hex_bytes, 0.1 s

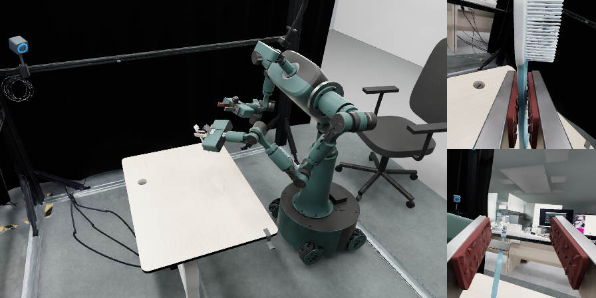R 0 733 1429, -69 -36 -63, -65 -8 75, 40. L -116 792 1280, -84 22 49, 40 -36 84, 4. Camera 1120, 0 56 83, 100 0 0

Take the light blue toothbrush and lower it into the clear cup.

80080080080080080087F7707417988B7827836FFF
